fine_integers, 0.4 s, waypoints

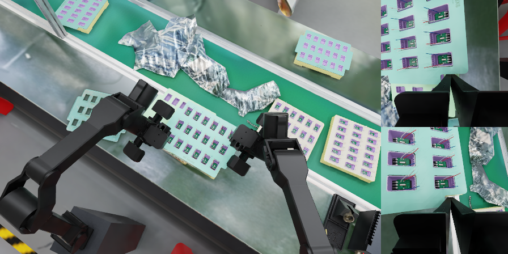R 446 -63 134, 38 43 -82, 92 -24 30, 0. L 359 177 133, 20 -35 -92, -93 24 -29, 0. Camera 141 3 855, 36 13 -92, 37 -93 2
44619,-6290,13389,-22262,-18750,-9115,0,35942,17698,13290,18017,-24319,6297,0

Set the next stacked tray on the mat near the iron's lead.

42823,-7417,13681,-21926,-19048,-9011,0,34910,14729,13719,17748,-24309,6712,0
